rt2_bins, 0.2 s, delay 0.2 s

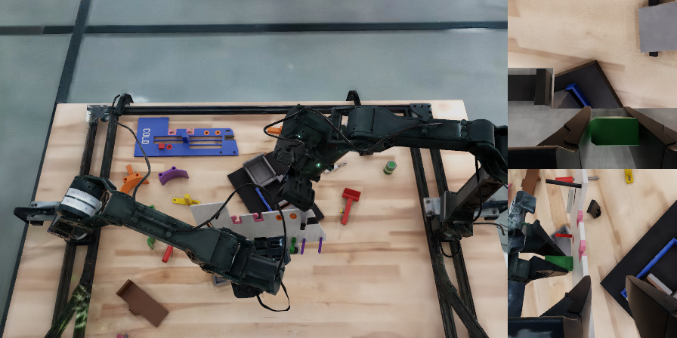R 33 -44 221, -20 55 -81, 90 -23 -37, 24. L -66 16 106, 38 -30 -87, 0 94 -33, 22. Camera -310 11 1041, 43 1 -90, 0 -100 -1

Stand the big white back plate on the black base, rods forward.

0 128 130 124 126 129 128 179 133 129 129 130 121 127 253
